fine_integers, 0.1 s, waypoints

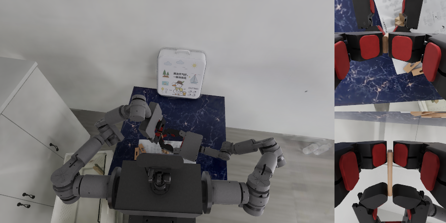R 404 40 119, 32 94 -13, -95 30 -10, 3. L 387 34 184, 8 -18 -98, -93 35 -14, 1. Camera -156 -29 1333, 54 2 -84, 4 -100 1
40415,4041,11942,-11080,13840,8442,264,38727,3374,18407,17381,-25480,3041,127

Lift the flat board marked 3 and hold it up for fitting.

40384,3993,11881,-11105,13786,8401,0,38756,3557,18302,17382,-25587,2990,0
